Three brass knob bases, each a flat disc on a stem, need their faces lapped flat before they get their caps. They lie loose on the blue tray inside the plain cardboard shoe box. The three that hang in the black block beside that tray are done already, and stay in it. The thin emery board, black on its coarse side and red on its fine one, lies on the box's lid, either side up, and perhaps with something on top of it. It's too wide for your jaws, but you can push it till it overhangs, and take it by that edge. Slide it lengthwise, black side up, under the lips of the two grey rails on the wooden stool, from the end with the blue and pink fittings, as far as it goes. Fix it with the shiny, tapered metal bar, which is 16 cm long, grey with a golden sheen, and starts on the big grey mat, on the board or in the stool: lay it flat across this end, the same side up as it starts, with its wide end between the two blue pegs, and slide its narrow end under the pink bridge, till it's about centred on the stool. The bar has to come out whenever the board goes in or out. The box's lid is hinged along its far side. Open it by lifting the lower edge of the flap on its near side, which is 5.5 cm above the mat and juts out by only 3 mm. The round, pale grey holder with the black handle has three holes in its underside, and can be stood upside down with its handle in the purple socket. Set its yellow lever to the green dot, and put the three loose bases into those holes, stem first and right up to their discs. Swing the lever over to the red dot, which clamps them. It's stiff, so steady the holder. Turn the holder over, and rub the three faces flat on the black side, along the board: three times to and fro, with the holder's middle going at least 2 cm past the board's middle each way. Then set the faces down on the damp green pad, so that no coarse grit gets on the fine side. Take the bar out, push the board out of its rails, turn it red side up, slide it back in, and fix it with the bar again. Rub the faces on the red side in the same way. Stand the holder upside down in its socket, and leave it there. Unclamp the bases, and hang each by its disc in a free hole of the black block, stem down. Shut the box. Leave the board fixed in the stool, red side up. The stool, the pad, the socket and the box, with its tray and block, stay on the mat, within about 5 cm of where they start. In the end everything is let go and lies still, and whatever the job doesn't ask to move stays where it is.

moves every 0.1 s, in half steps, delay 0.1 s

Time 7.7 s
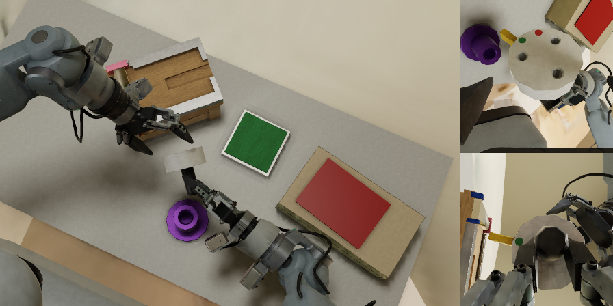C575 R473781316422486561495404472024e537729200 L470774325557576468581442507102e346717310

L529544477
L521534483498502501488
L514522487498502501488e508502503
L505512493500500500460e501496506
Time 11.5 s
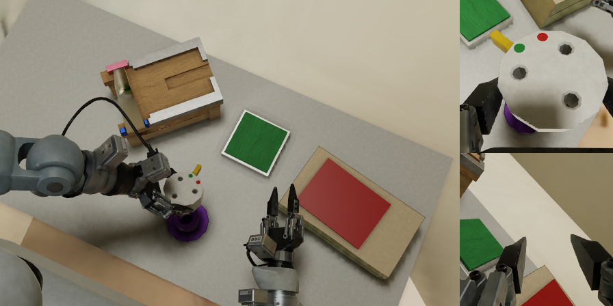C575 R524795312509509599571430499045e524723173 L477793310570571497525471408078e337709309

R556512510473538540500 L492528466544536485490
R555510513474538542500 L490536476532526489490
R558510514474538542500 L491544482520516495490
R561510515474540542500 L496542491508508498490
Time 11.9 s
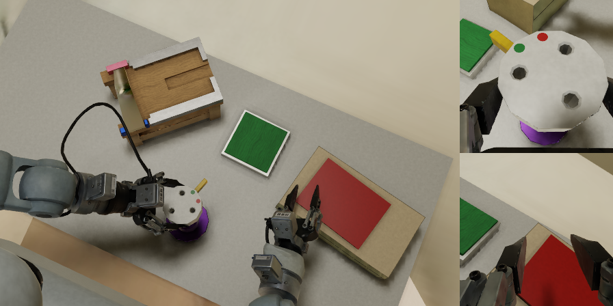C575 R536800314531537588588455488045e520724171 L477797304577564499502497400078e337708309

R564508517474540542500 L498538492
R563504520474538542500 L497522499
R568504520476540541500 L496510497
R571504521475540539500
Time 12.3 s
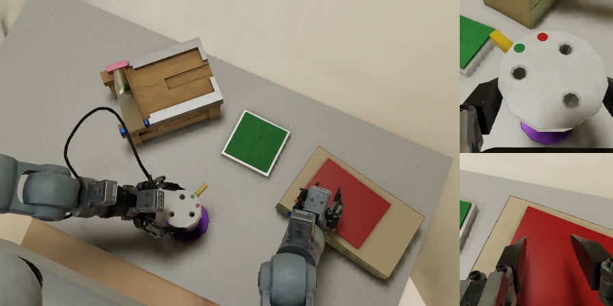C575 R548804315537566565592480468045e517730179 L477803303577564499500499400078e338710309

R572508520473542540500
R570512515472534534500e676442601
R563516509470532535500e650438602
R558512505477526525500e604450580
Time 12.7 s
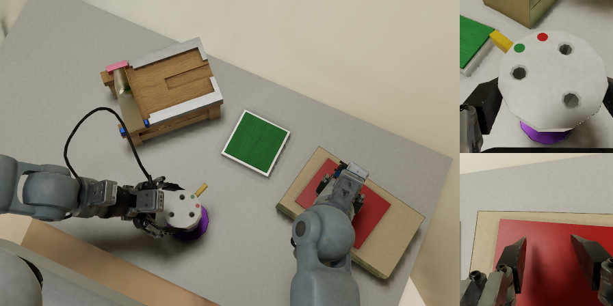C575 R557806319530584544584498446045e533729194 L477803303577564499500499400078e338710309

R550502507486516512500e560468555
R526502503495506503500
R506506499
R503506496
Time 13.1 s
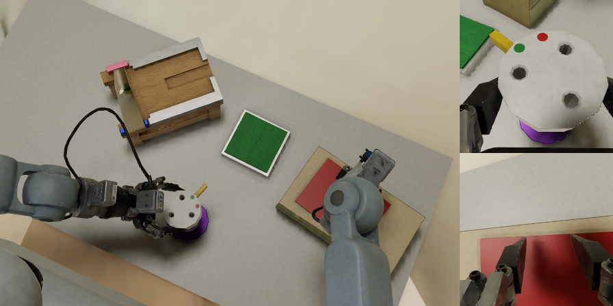C575 R564806320527590534579500438045e545723204 L477803303577564499499499400078e338710309

R504502498
R504502498
R504502498
R504502498
R504502498
R504502498
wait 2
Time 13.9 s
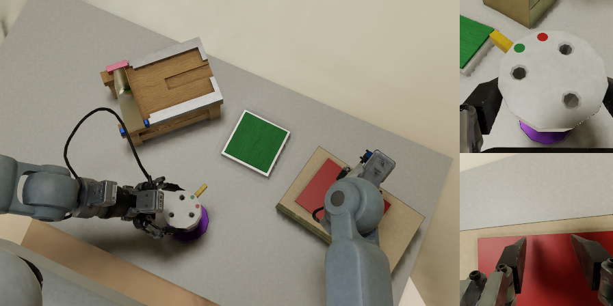C575 R565807319527590534579500438045e546723204 L477803303577564499499499400078e338710309

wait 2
L502506499
L501512497
L499510498
L498512501
L500512500501500502490
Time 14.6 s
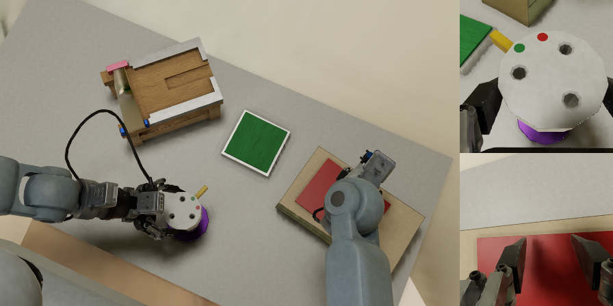C575 R565807319527590534579500438045e546723204 L477805303577564499499499400078e339711309

L499512498
L500514500
L499516503
L499512503
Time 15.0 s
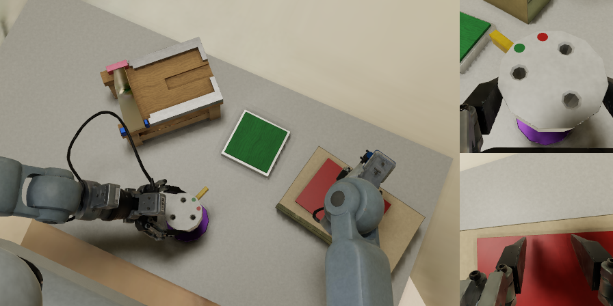C575 R565807319527590534579500438045e546723204 L477807303577564499499499400078e340712309

L498512501
L500514500
L500514500
L498514501
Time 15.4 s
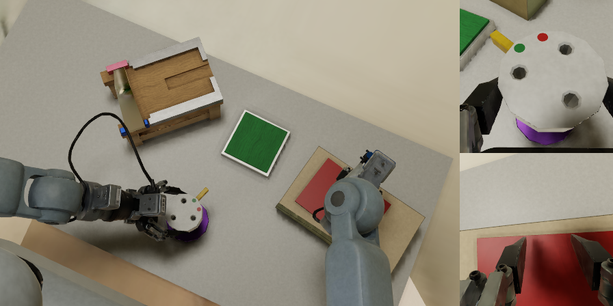C575 R565807319527590534579500438045e546723204 L477810303576564499499499400078e341713308

L498514501
L498512501
L500512500
L501514502
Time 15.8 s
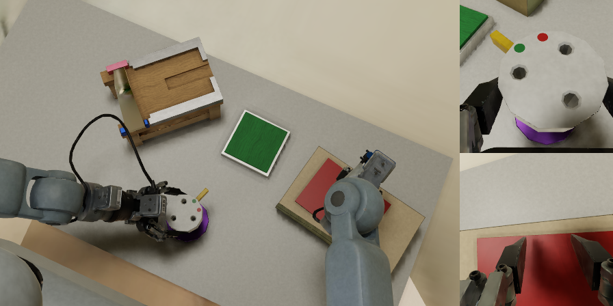C575 R565807319527590534579500438045e546723204 L477812303577564499499499400078e341714308

L500514500
L498512501
L498514501
L498512501
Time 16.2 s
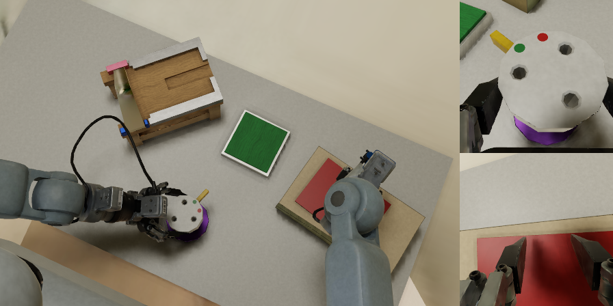C575 R565807319527590534579500438045e546723204 L477814303577564499499499400078e342715308

L500514500
L500514500
L500512500
L499512503
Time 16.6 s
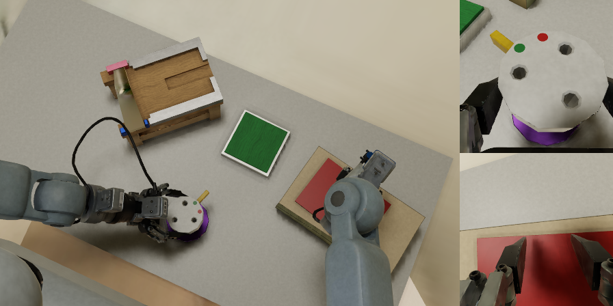C575 R565807319527590534579500438045e546723204 L477817303577564499499499400078e343716307

L498514501
L498514501
L500512500
L500512500
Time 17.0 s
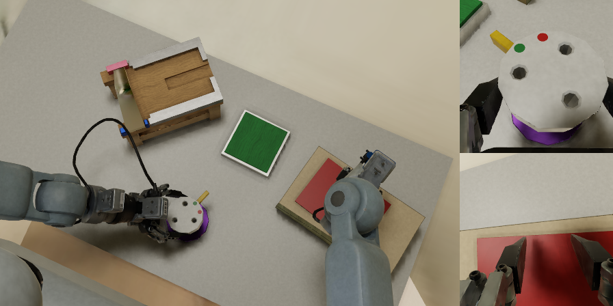C575 R565807319527590534579500438045e546723204 L477819303577564499499499400078e344717307

L500506500
hold
hold
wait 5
L498502501498500501524
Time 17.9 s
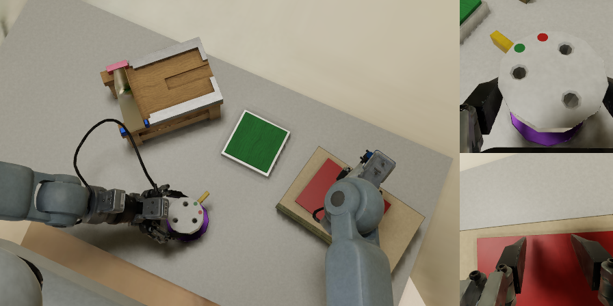C575 R565807319527590534579500438045e546723204 L477820303577564499499499400078e345718307

L498502501498500501524
L499502503501500502521
L498502505501498502507
L500500504
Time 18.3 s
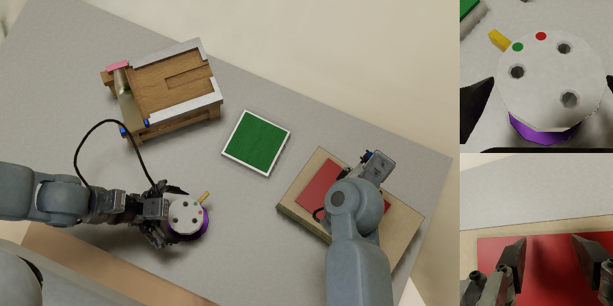C575 R565807319527590534579500438045e546723204 L477821302576565498499498400100e345718307

hold
hold
L486486503
L475470503
L457448508500498500500
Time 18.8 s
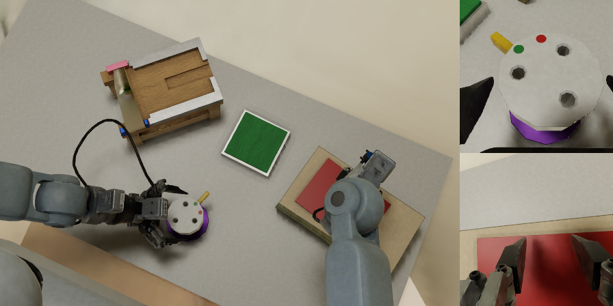C575 R565807319527590534579500438045e546723204 L476819302576565499500499400101e343716307

L448428508498494501500
L451434533492474506495
L463442552487456509495
L470448566485446510491
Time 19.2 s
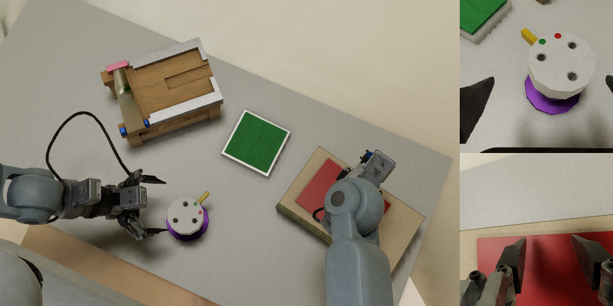C575 R565807319527590534579500438045e546723204 L465807308573568507514495401099e333707306

L471454572485440510494e476494469
L472458574485438510491e486508467
L471462572483438511493
L475462577483438511490
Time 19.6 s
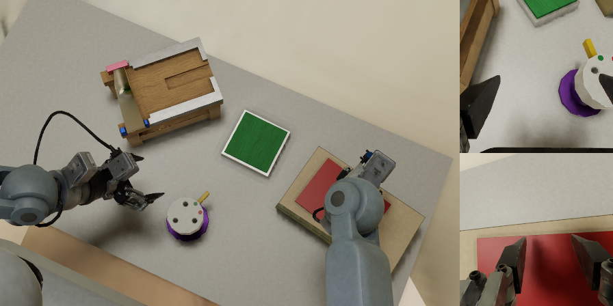C575 R565807319527590534579500438045e546723204 L456800324559576529557487419089e330706302

L476466579483438511493
L474472579486438512491
L473476582486438512494
L476482583485438510491e564568484
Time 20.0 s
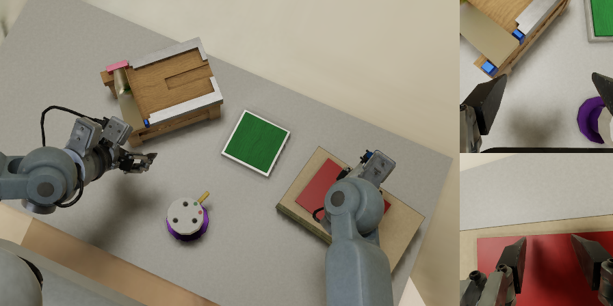C575 R565807319527590534579500438045e546723204 L448796339534585540588486456078e336714299

L473486591486436512493e578570491
L469494587484434512490
L469494591486436512493
L473496580487444511491
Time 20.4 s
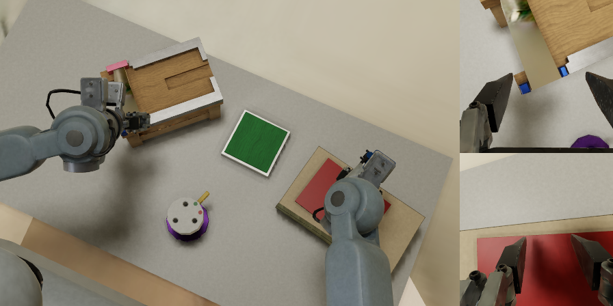C575 R565807319527590534579500438045e546723204 L439794355504593537599493508066e351724303

L476496570489450510494
L475492562496470511500
L480492550500484509500
L490502516497492504500e508470534
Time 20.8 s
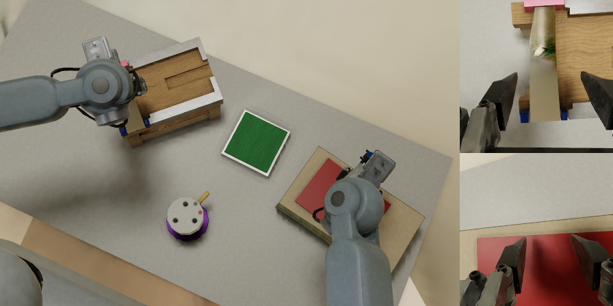C575 R565807319527590534579500438045e546723204 L436794363492595530595498532060e358716320

L493498512e502484517
L494500505
L496500502
L496500502
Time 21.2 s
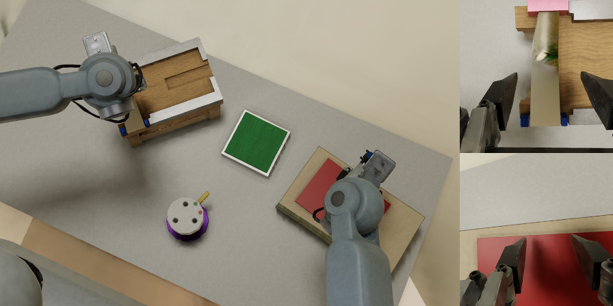C575 R565807319527590534579500438045e546723204 L436794365490595529594499534060e358713324

L496500502
L496500502
L496500502
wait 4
L500516500
L500532500
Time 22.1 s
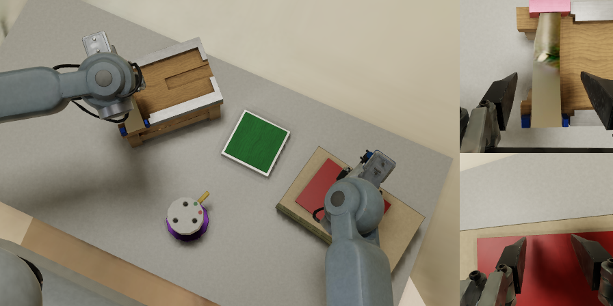C575 R565807319527590534579500438045e546723204 L436794365490595530594499534060e358713323

L496550497
L497560495e509500505
L496550495499500503485e508494512
L496530500502502504485
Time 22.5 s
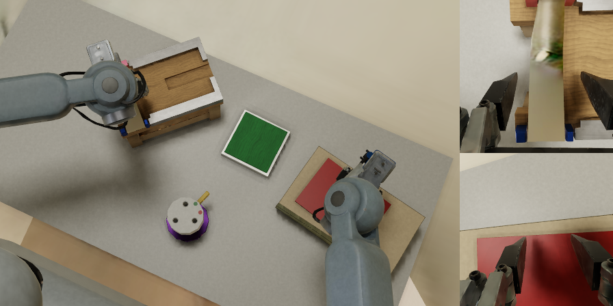C575 R565807319527590534579500438045e546723204 L435805365490595529594500534056e359713323

L501512502500500500460
L501506497500500500460
L501502497500500500463
L499502498500500500464
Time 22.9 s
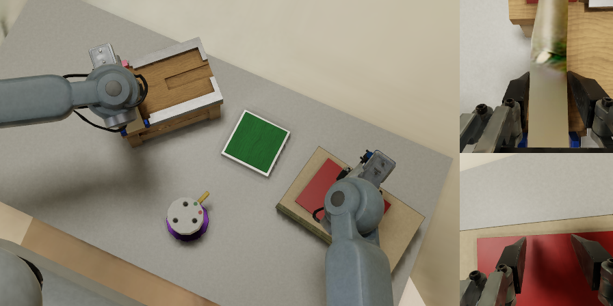C575 R565807319527590534579500438045e546723204 L435806365490595530594499534037e360713324

L499502498500500500464
L499502498500500500464
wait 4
L502500490
L505498484
L510498471
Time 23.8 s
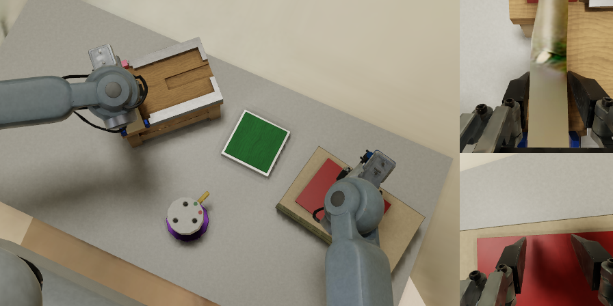C575 R565807319527590534579500438045e546723204 L435806365490595530594499534037e360713324

L515498462e511492513
L511484472e505480520
L505470488
L487444495
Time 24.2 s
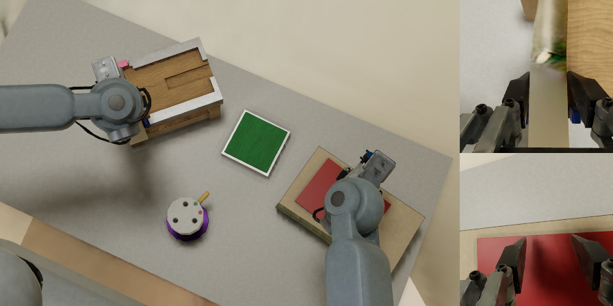C575 R565807319527590534579500438045e546723204 L437805358490595529594500534037e360711325

L471430487
L440448469e439448503
L426468458e423442493
L428532457
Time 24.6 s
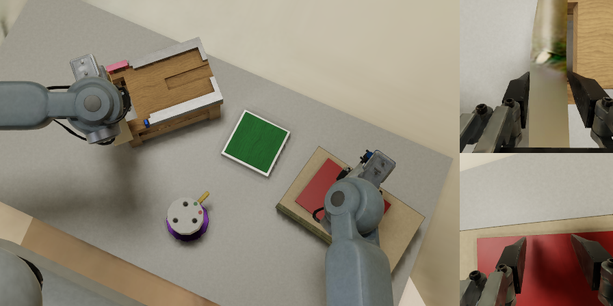C575 R565807319527590534579500438045e546723204 L428795354490595530594499535037e352705326

L449586465
L451618464
L444626472
L453620476
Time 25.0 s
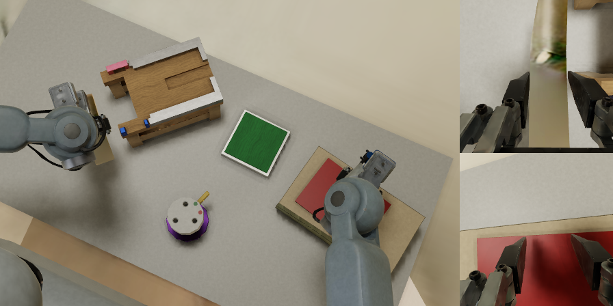C575 R565807319527590534579500438045e546723204 L417812347491595530594498534037e344705320

L458614478
L475586490
L485564496e513534476
L500534504e509524482
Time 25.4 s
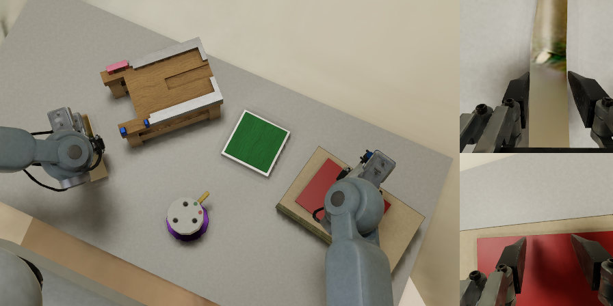C575 R565807319527590534579500438045e546723204 L410832344490595530594499534037e345711316

L499518503
L503504505
L505502506
L505502506
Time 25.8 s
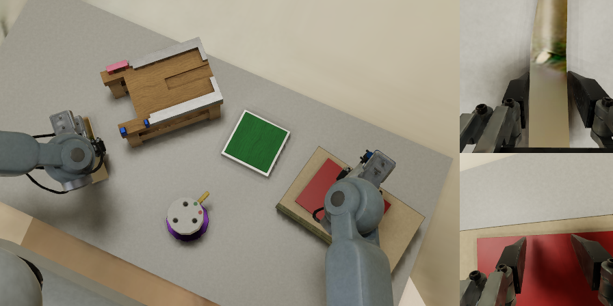C575 R565807319527590534579500438045e546722205 L410836343489595529594500534037e346713314

L505502506
L504500507
L505500506
L505502506
L505502506
R511510513495500504500 L505500506502500499516
R521520525490500507500 L505500506502500499516
R523524524491502504500 L504500505502500499514
R519528515495500503500 L501500502
R501530506e523480524 L503478501
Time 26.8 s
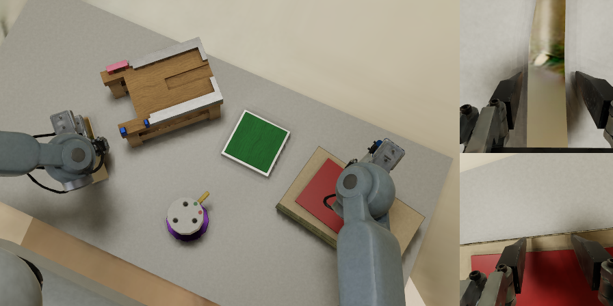C575 R568811323524593529578500438045e550720212 L410836344490595530594499534051e346713314

R499524503e524476517 L503454501500502500500
R499512494 L514442502505526497500
R489504487 L526442498510548493500
R481500480 L524452481512560492500
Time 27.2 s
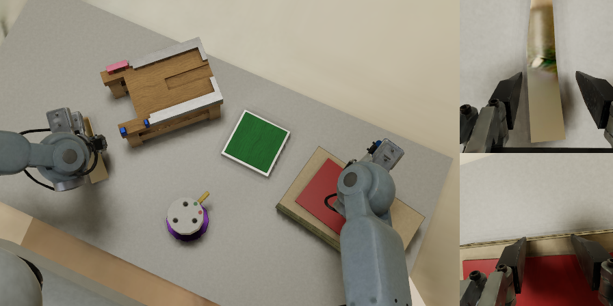C575 R568814323523593529578500438045e554716214 L412826344497594535598497517051e340707314

R476502474e527468487 L525456479514566493500
R473500467e532460484 L523460475513568494500e454452487
R472500460 L523460478513566494500e455450486
R463502460 L519462480513564494495
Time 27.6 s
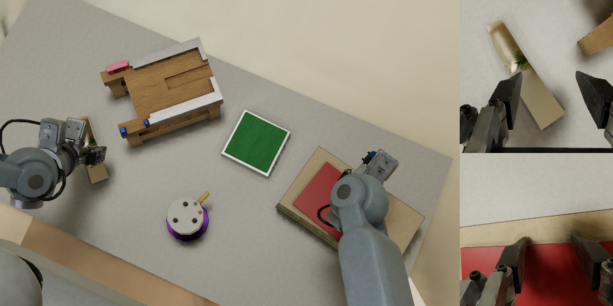C575 R565814318523593529578500437045e557712210 L418818343519589541596492473051e332698314

R462504459 L519462480513566494495
R467504465e512480483 L519460484515566495495
R475504472e513478491 L517460485515564495500
R487502486 L520462486519560493500
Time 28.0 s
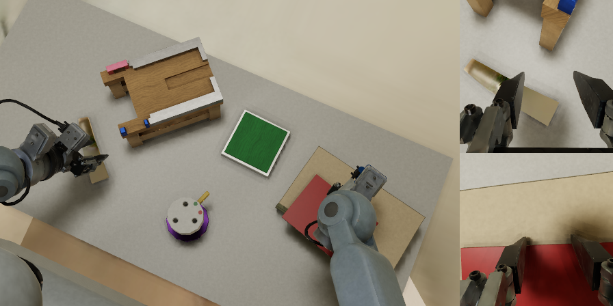C575 R560814311523593529578500438045e558709206 L425810339543584535571493429047e325687312

R492500497 L518464491523558493500
R494500501 L521470488530554494500
R494500501 L522472494537548493500e489492487
R496500500e512488510 L525476488540544491500e494504487
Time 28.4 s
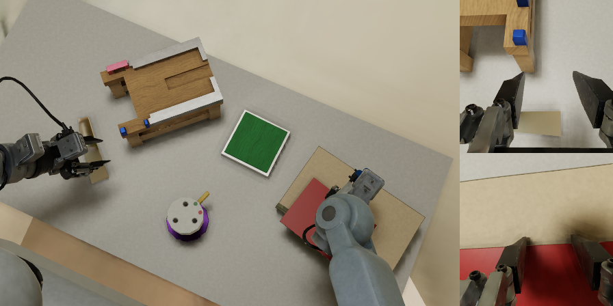C575 R559814310523593529578500438045e559708206 L432802336561574528534508406046e322680311

R496500500e512486510 L522478491544540490500
L523484489549536487495
R495500503 L525486488553532485495
R494500501 L525492483553532485495
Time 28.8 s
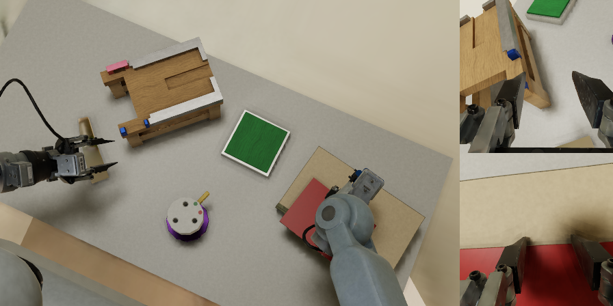C575 R559814309523593528579499438045e561706206 L439794333576556532508541409043e322683310

R496500500 L525490488555532484500
R496500500 L523492489555532484500
R496500500e509490509 L522492491555532484500
R496500500e510488511 L523492493555532484500
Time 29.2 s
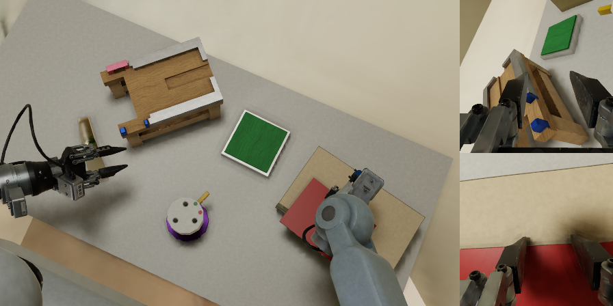C575 R559814309523593529578500438045e561706207 L445789328590532529495574433040e326691310

R496500502 L526490494556532483500e524548495
R495500503 L527490496556530483500e527548496
R496500502 L525488501556528483500
R496500500 L521490503549526487500
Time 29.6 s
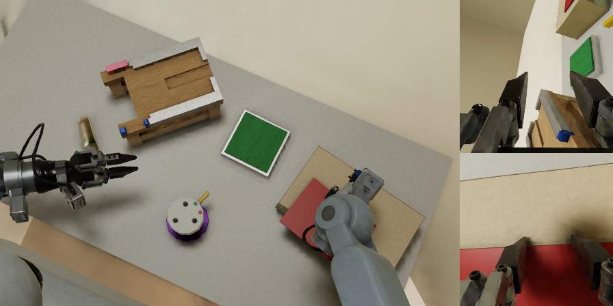C575 R559814309523593529579500438045e562704207 L451785322599510514494595470040e332701311

R496500500 L520490508543522488500
R496500502 L514492506530514492500
R496500502 L510496506518508496500
R496500500e506492508 L506496504509504496500
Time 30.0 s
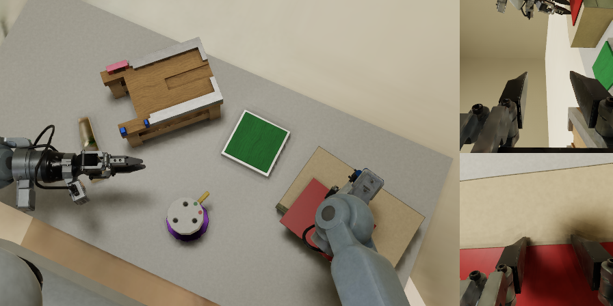C575 R559814309523593529579500438045e562704208 L454784321600501501499600496040e337705313

R496500500e505492506 L505498506
L502498504
R496500502 L502496504
R496500502 L504496503
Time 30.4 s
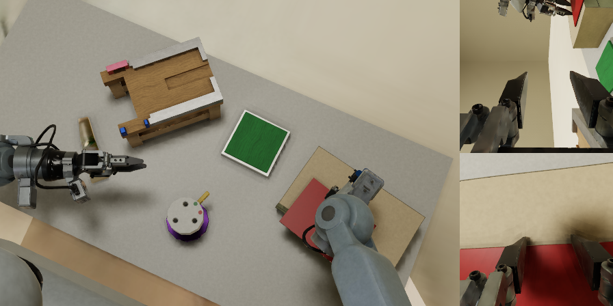C575 R559814309523593529578500438045e563702207 L454784321600500500500600498040e338706313

R496500502 L502496504
R496500502 L502496504
R496500502 L504496503
R496500500 L504496503
R496500500 L502496504
L502496504
R496478500507504505500 L502496504
R496454500517506512500 L502496504
R490458476533512522500 L504496503
R475476450545516529500
R463498420547518533500
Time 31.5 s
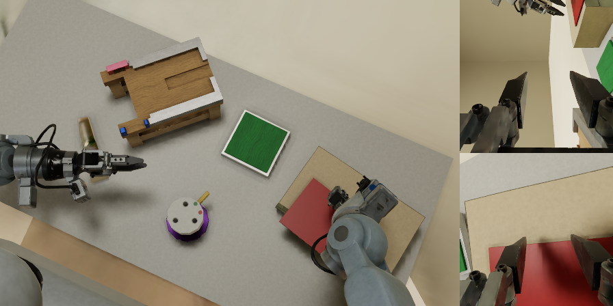C575 R556806309514588546573522435045e565694198 L454784321600500500500600499040e338706313

R457504417548518534500
R459506413546518535495
R465510410546518535495
R468514409546520535494
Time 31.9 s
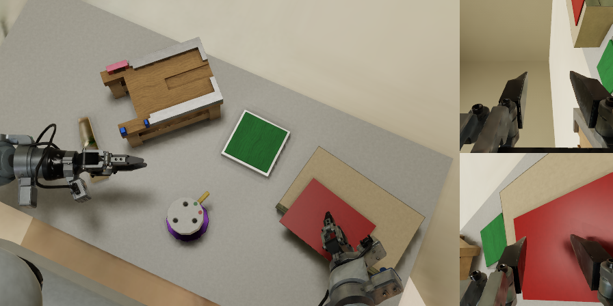C575 R548802296501565576553564444043e564684184 L454784321600500500500600499040e338706313

R468518409545520533500e454558456
R468520416545520533495e433586455
R476522425548522534500
R492542457547520533500
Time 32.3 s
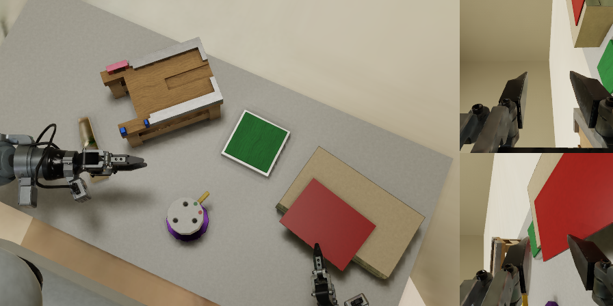C575 R540801281499531595524592470037e553697177 L455784321600500500500600499040e338706313

R505562484546520531500
R520554504535516521500
R522546505519512511500
R519524502508506503500e460540522
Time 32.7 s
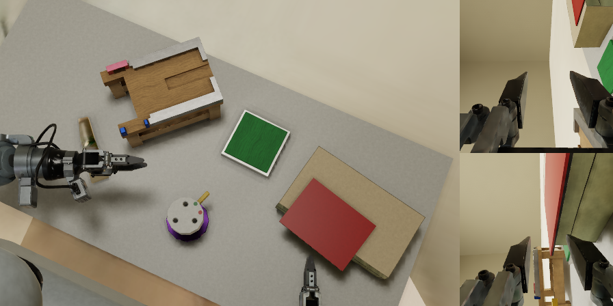C575 R539809278507502600501600498036e534722181 L455783321600500500500600499040e338706313

R508510498e481514503
R512500497
R505502496
R503502496
